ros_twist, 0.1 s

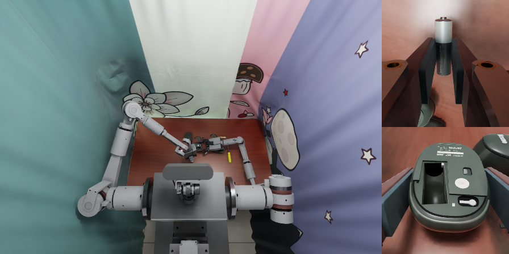R 408 -40 24, 0 92 -40, 100 0 0, 57. L 316 -4 49, 2 -7 -100, -34 94 -7, 13. Camera -102 -19 1346, 46 1 -89, 0 -100 -1

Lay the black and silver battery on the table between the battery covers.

right_twist: {linear: {x: 0.000, y: 0.000, z: 0.000}, angular: {x: 0.00, y: 0.00, z: 0.00}}
right_gripper: {position: 0.017}
left_twist: {linear: {x: 0.115, y: -0.083, z: 0.129}, angular: {x: -0.09, y: 0.05, z: -0.26}}
left_gripper: {position: 0.000}
